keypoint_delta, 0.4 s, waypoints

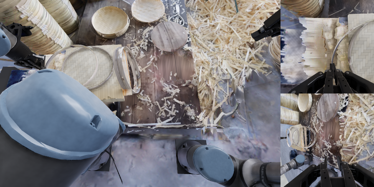R 446 404 382, -60 80 -6, 79 60 8, 31. L -461 523 313, 5 100 -2, 99 -5 10, 4. Camera 821, -2 94 34, 100 2 0

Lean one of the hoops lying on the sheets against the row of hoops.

R500500500496497500504503500 L499457500496501500504501501
